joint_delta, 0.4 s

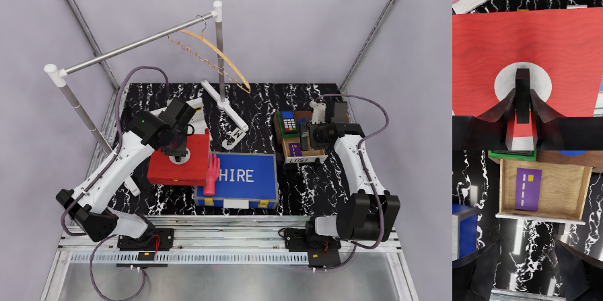R joints -4 78 66 -47 -8 -10, 311 -305 158, 52 9 -85, 15 -99 -1, 67. L joints -38 80 91 -79 -15 -30, 228 168 248, 45 -2 -89, -7 -100 -1, 14. Camera -171 12 947, 50 0 -86, 0 -100 0

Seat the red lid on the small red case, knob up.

R500500500500500500501 L645398358607557598486
